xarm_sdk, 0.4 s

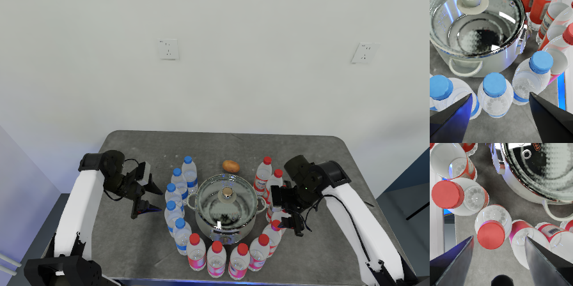R 233 -162 250, -1 27 -96, 100 -2 -1, 48. L 263 219 256, 9 -67 -74, -99 -15 2, 55. Camera -89 26 890, 70 3 -71, 6 -100 1
right.set_servo_cartesian([233.3, -161.5, 249.8, -179.3, -15.6, 88.9])
right.set_gripper_position(468)
left.set_servo_cartesian([263.0, 219.2, 255.9, 178.4, -42.3, -80.3])
left.set_gripper_position(532)

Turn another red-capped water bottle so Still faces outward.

right.set_servo_cartesian([254.9, -177.2, 251.4, -179.8, -15.1, 85.1])
right.set_gripper_position(525)
left.set_servo_cartesian([221.0, 114.1, 255.0, 179.1, -34.5, -101.7])
left.set_gripper_position(522)
